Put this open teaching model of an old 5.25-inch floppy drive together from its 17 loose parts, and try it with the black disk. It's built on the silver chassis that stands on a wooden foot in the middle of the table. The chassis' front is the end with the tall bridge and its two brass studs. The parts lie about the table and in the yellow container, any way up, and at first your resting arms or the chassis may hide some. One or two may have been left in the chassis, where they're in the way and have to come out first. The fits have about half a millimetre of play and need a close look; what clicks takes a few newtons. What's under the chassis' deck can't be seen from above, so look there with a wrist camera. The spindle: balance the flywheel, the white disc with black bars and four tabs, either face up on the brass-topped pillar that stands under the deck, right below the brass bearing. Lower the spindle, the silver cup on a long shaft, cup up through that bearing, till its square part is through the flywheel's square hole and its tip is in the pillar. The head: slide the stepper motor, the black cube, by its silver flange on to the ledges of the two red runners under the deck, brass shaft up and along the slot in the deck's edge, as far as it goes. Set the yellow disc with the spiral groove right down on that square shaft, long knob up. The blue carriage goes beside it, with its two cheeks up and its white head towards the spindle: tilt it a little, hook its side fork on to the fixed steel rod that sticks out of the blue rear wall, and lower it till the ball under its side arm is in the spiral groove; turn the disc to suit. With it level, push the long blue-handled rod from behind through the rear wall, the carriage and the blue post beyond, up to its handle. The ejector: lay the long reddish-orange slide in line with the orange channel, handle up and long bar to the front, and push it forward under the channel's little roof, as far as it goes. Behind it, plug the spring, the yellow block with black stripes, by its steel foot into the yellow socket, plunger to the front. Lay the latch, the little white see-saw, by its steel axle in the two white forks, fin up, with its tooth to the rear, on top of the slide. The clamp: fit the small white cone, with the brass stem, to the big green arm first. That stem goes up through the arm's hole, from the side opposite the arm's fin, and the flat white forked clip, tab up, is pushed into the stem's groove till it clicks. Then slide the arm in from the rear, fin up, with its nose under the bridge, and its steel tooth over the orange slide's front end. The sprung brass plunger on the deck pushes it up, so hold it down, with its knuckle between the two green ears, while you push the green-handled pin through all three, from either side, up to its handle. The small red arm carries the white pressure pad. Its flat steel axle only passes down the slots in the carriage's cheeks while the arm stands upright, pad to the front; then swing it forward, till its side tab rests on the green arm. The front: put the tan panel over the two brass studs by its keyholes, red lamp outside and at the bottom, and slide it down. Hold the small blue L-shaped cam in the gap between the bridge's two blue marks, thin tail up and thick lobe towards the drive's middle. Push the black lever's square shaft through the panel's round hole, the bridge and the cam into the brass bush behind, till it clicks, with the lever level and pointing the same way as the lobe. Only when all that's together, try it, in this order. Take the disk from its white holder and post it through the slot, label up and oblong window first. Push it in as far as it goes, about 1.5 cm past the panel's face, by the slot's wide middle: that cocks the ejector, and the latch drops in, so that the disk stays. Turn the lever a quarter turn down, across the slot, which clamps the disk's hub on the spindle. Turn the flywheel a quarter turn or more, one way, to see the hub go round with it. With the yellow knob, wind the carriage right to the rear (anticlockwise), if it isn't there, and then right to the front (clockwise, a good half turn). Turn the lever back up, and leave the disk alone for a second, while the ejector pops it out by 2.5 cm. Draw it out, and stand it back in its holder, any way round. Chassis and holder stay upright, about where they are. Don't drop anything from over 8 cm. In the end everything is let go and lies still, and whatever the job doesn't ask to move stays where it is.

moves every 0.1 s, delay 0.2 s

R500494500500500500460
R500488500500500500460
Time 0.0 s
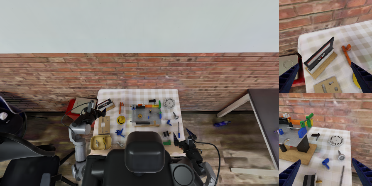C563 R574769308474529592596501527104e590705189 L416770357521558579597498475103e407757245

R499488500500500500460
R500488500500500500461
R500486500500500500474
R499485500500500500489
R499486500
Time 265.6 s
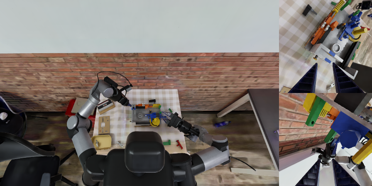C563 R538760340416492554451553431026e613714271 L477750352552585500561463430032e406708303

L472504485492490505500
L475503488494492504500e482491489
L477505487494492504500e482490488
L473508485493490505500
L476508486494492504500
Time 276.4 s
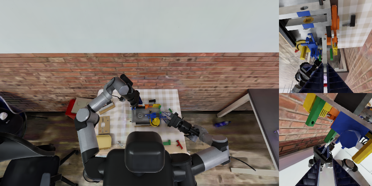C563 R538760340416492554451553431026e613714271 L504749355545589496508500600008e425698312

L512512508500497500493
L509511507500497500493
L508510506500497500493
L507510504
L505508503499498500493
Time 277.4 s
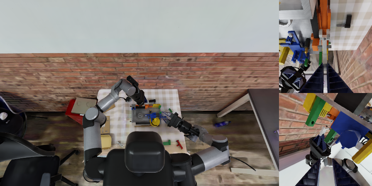C563 R538760340416492554451553431026e613714271 L512760361546589500498501600008e433702313

L501505499
L500504500
hold
hold
hold
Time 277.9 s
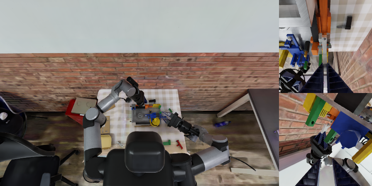C563 R538760340416492554451553431026e613714271 L512762361545589500498501600008e433703313

hold
L501501499501500500506
L501502499
L500502499
L500502501
L500503501
L499505500
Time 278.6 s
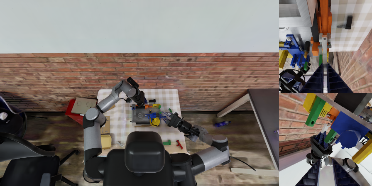C563 R538760340416492554451553431026e613714271 L512762361546589500499500600008e433704313

L500505500
L500504500
L501502500
hold
hold
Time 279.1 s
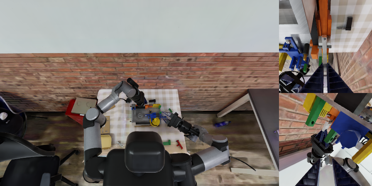C563 R538760340416492554451553431026e613714271 L512764361545589500498500600008e433705313

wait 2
L500502500
L500503499
L500504499
L500503500
L500503500
L501504500
L501503499
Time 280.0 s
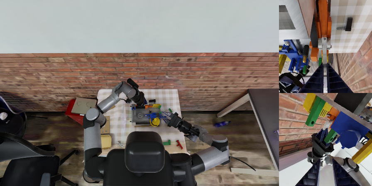C563 R538760340416492554451553431026e613714271 L512766361545589501498500600008e433705313

hold
hold
hold
L501500499501500499514
L501500499501500499509
L498500501
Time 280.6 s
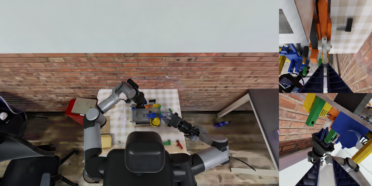C563 R538760340416492554451553431026e613714271 L513767360546589501498500600013e433706313

L498500501
hold
hold
hold
hold
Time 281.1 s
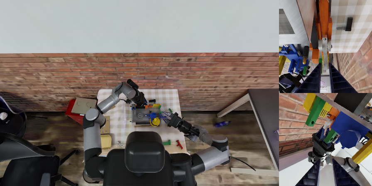C563 R538760340416492554451553431026e613714271 L512767361546589501499499600017e432706313

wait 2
R501500498502499499507 L498494500
R501500497505498498507 L495489500
R501500497506499498500 L494485500
R501500498504499498500 L497489500
R502500496505499498500 L495491500500500501518
R502500495508498497500 L491490498500501503518
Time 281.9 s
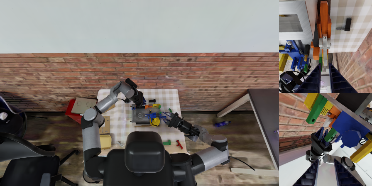C563 R538760338415491552454559433032e613715271 L510763361546589502498499600017e430704313

R502501494509498496500 L490488499500501503510
R502501496508498497500 L493490499500501502500
R502500497506499498500 L491493498501502503500
R502500497505499498500 L488494496501502504500
R502500496505499498500 L487495496500502505500
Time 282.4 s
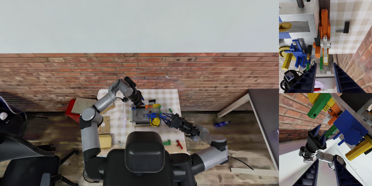C563 R539760336413488547459570441032e612716272 L505759360541591501499499600035e428701313

R502501497505499498500 L487496497500502505500
R501501497505498498500 L487495497501502505500
R501500497505499498500e500505494 L486495497501502505500
R501499498505499498500e501505493 L489495497501502505500
R502500498504499498500 L489497496501502505500
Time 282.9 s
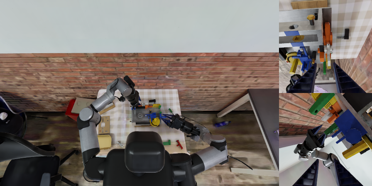C563 R539760333411487543463576447032e612717271 L497757358533594500503499600035e426698312

R502500498505499498500 L488498495501502505500
R501500497505499498500 L486498495500502505500
R501501497505499498500 L487498494500503505500
R502501497505499498500 L487498494501503505500
R502500497504499498500 L487498494501503505500
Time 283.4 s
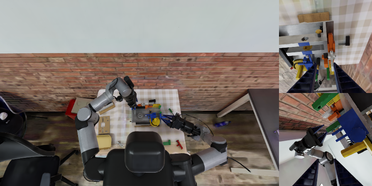C563 R540760332409487540467582453032e612718270 L491756355525597499506499600035e424695312

R501500497505499498500 L487497495501502505500
R501500498504500499500 L492498497501501503500
R501500499503500499500 L492500495501502503500
R501500497504499499500 L489501493500502505500
R502500497504498498500e500505495 L488502492500502505500
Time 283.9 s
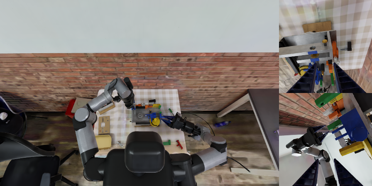C563 R540760331409486538470586459032e612719270 L485756353518598500510498600035e421693311

R501501498504499498500e500505494 L489501493501503505500
R502500499505500498500 L488501492501503505500
R501501497505499498500 L488501492501503504500
R502500498505499498500 L487501492501502505500
R501500498504499499500 L490502493500502504500
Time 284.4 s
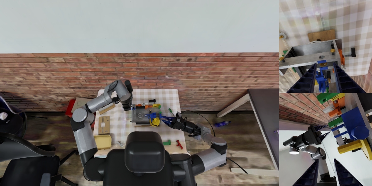C563 R541760329407486535474590466032e612720269 L479756349509600500514498599035e419692310

R501500498504499499500 L492503493500502503500
R501500498504499498500 L490504492501502504500
R501500498504499498500 L489506490501503504500
R502499498505499498500e500504496 L490506490500503504500e494492497
R502499498505499498500e500504495 L489506491500502504500e495491497
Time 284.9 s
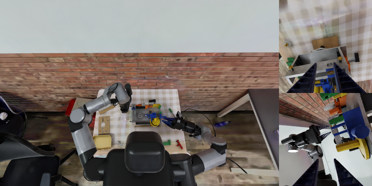C563 R541761327406486532477593472032e612720269 L474758345502600502518498598035e416691309

R502500498504500499500 L490504492501502504500
R501501497505499499500 L490504491501503504500
R501501497504499498500 L491504491501503504500
R501500498504499498500 L491506491501502504500
R502500498505499498500 L492507490500502503500
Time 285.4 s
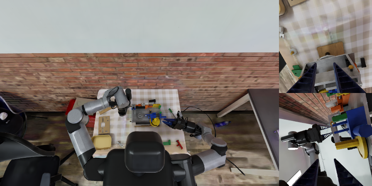C563 R541761326405486529480596479032e612721268 L469761340495600502522499598035e413689307

R502500498505499498500 L492508489500503503500
R501500498505499498500 L492508490501503503500
R501500498505499498500 L492508489500502503500e496495498
R501500498504499498500 L492508489500502503500e497494498
R501499498504499499500 L492506490501503503500
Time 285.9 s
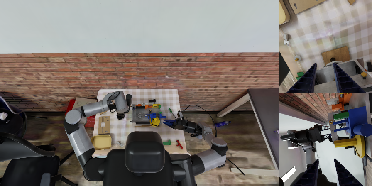C563 R542761324404487526484598487032e612721268 L465765335490599503525499597035e411689306

R502499498505499499500e500504497 L493506492501503503500
R502500498505499498500e500504496 L494507491500502503500
R502501498504499498500 L494509490500502502500
R501501498504499498500 L494509490500502502500
R501501498505499498500 L494509489500502502500
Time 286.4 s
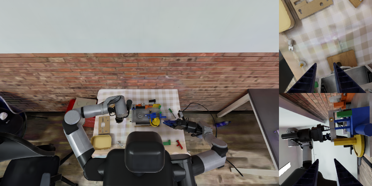C563 R543761323403488523487599494032e612722267 L461769330486599505529499596035e409689305

R501500498505499499500 L494509489501503502500
R501500498504499499500 L494509489501502502500
R501500497504499498500 L494509489500502502500
R501500498505499498500 L495509490500502502500
R501500498505499498500 L495510490500502502500
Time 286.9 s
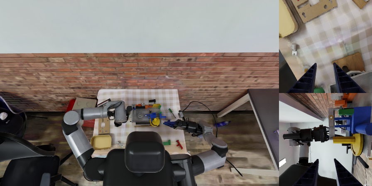C563 R543762321403489520489599502032e612722267 L458773325482598507533499594035e407690305

R501500497504499498500 L496510490500503502500
R502500497504499498500 L496510490
R502500497505498498500 L497510489500502501500
R501501497505498498500 L496511489500502502500
R501501499505499498500 L496511489500502502500
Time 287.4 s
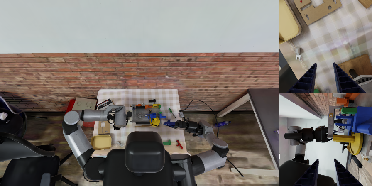C563 R543762319402491517492599510032e612721267 L456778320480598509536499593035e406692304

R501500498504499499500 L497510489500503501500
R502500498504499499500 L498509489499503501500
R502501498505499498500 L497510490
R501501498505499498500 L498511490500502501500
R501501498504499498500e501502496 L498511489
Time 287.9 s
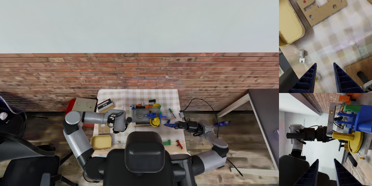C563 R544763318401492514495598518032e612721267 L454783315478597509539500592035e406695304

R501501497504499498500e501502496 L498511488500502501500
R501500497505499499500 L498511489500502501500
R501501497505499499500 L498512489499503501500
R501501497504499498500 L498511489
R501502497504499498500 L499510489500502501500
